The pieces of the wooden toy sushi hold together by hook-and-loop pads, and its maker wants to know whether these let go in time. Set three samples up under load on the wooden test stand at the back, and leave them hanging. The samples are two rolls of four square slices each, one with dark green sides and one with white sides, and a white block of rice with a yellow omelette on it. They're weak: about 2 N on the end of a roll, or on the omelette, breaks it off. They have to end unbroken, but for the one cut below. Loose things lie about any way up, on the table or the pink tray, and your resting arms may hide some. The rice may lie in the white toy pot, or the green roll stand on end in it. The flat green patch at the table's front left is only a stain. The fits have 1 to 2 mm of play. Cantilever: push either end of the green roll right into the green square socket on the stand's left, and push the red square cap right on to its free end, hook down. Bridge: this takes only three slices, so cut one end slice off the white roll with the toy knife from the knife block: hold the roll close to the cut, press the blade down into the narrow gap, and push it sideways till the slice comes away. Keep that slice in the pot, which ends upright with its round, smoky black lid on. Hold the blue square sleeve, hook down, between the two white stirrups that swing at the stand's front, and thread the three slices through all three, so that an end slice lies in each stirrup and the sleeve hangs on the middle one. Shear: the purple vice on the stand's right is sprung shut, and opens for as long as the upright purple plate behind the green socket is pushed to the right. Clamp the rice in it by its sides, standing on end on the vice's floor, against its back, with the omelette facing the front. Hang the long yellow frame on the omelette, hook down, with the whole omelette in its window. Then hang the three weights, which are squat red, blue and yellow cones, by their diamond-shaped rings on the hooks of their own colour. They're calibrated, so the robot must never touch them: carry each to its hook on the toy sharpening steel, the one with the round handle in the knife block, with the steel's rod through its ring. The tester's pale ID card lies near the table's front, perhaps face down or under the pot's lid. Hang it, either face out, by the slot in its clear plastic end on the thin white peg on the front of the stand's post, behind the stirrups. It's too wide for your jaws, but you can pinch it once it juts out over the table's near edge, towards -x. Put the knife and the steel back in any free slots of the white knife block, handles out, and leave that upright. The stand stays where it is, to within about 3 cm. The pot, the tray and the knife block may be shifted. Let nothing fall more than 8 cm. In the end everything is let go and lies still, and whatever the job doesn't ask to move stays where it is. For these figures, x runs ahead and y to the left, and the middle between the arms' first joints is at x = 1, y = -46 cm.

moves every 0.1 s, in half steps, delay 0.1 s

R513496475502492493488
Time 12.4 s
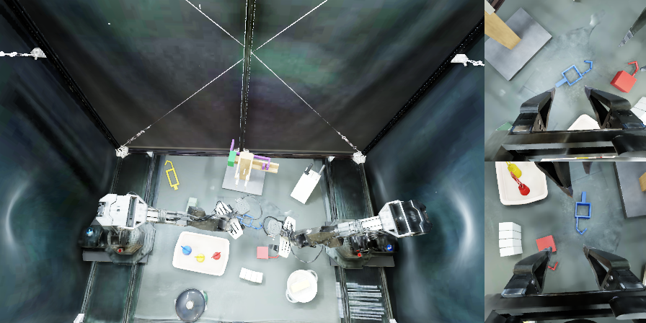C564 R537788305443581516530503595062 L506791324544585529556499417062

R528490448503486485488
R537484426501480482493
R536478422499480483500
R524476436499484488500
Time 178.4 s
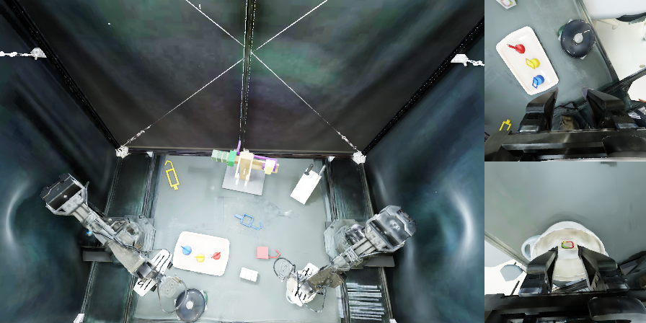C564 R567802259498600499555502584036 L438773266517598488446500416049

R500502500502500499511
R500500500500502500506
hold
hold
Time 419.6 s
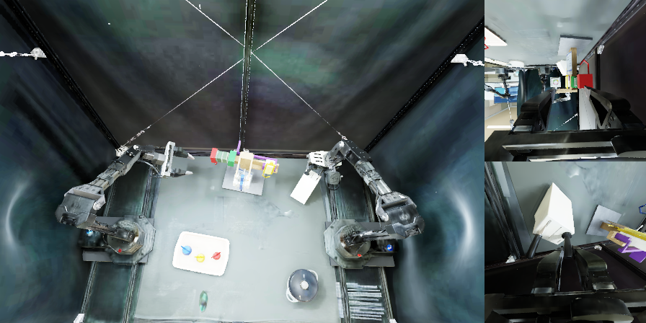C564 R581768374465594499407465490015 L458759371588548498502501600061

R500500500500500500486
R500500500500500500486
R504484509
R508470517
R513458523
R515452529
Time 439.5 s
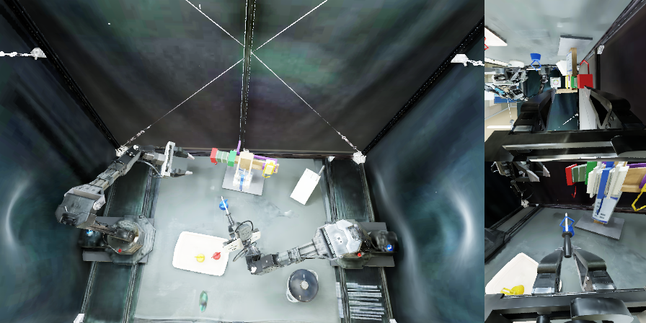C564 R497776319459534585591514539015 L458759371588548498502501600061

R513494500499532508490
R514494502499530508490
R511492501499528508490
R510492503499528508490
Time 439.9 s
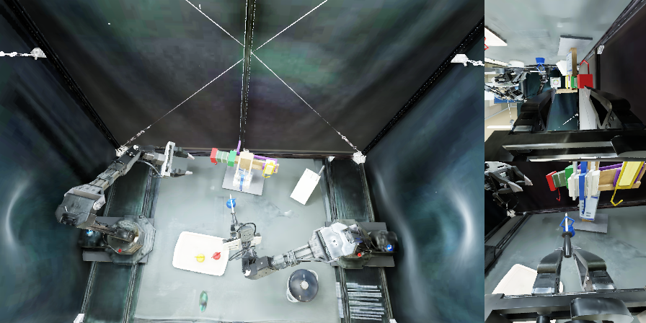C564 R501775319475534591596519520015 L458759371588548498502501600061

R510492503499526508490
R510492503496526508490
R509492506496524508490
R508494507495524506490
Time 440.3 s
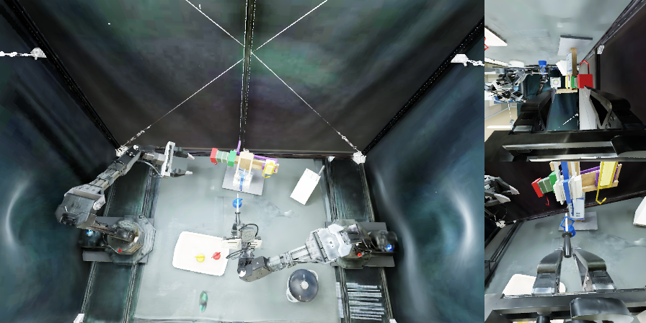C564 R504773319488536593597524503015 L458759371588548498502501600061

R502498506498514504490
R497500510500508503490
R493502510
R493502510
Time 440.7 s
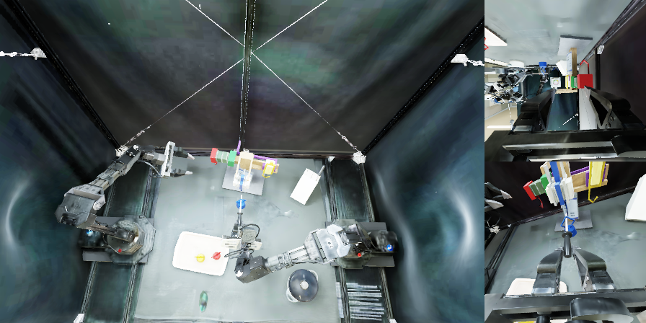C564 R505772318494538592597525495015 L458759371588548498502501600061

R494502512
R493502510
R493502510
R493502510
R493502510
R493502510
R494502509
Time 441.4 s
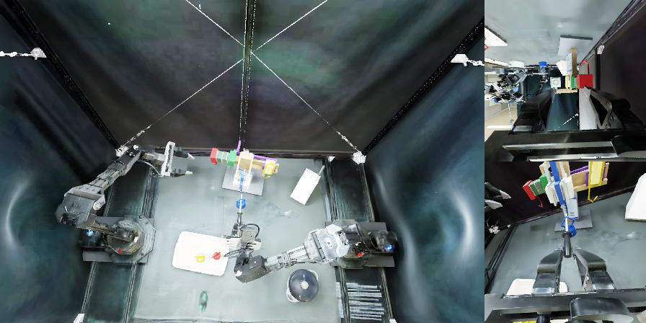C564 R505772319495538592597525495015 L458759371588548498502501600061

R496500505
R497498502
hold
hold
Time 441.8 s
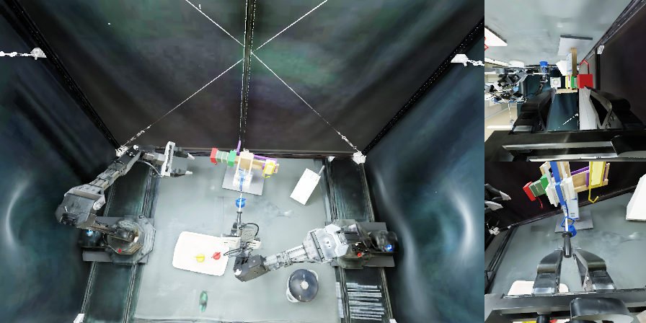C564 R505772320495537593596526495015 L458759371588548498502501600061

R497498512503506500490
R494498525506512501490
R497498535504514499490
R498498540504514499490
R501500534502508499490
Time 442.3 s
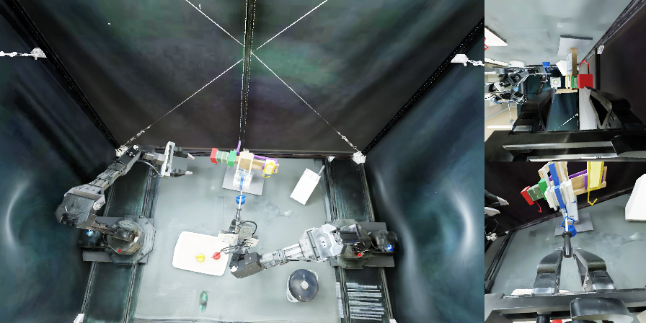C564 R504772324501535594596527489015 L458759371588548498502501600061

R505500529
R505500524
R507500522
R509500518
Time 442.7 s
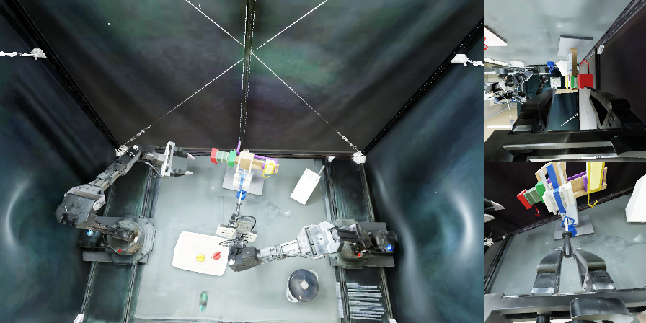C564 R504773329503535594595527487015 L458759371588548498502501600061

R511500517
R509496511
R509494511
R510496510
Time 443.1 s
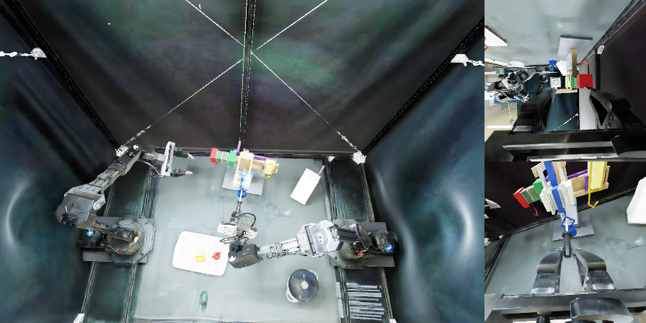C564 R504775331504534594596526487015 L458759371588548498502501600061

R511496511497500502490
R510496510
R509494508
R508492504
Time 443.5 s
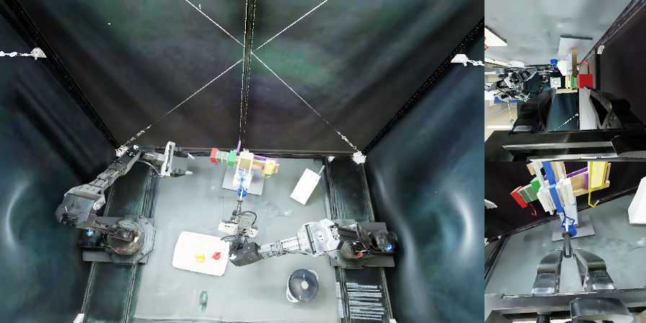C564 R505776333503535594596526487015 L458759371588548498502501600061

R507490502
R507490500
R506490501
R507490500
R507488500
R507490500
R506488501
R506488501
R504492499
